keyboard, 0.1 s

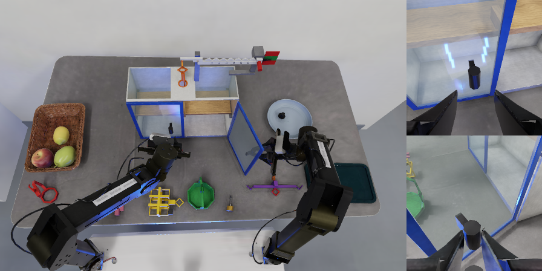R 230 863 338, -84 51 19, 26 6 96, 18. L -82 834 372, 10 52 85, 99 1 -12, 38. Camera 1002, 4 91 42, 100 -5 0

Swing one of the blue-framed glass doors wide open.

R> x9
